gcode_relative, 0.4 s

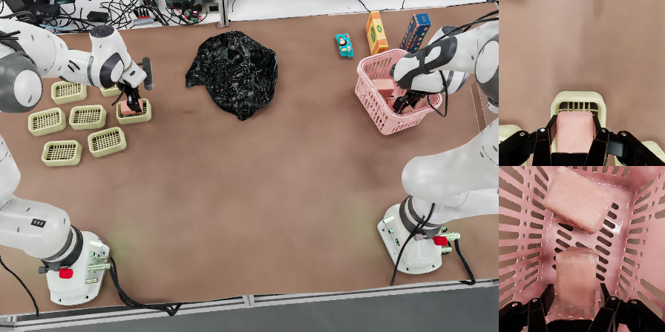R 402 -607 81, -1 2 -100, 45 -89 -2, 68. L 545 363 47, 0 1 -100, -100 -8 0, 53. Camera -288 -18 1116, 45 -2 -90, -8 -100 -2

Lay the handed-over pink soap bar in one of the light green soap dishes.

T1 G91 G1 X-0.9 Y0.0 Z-0.4 A0.0 B0.0 C0.0 S67.7
T2 G91 G1 X0.1 Y0.2 Z0.6 A0.0 B0.0 C0.0 S13.2
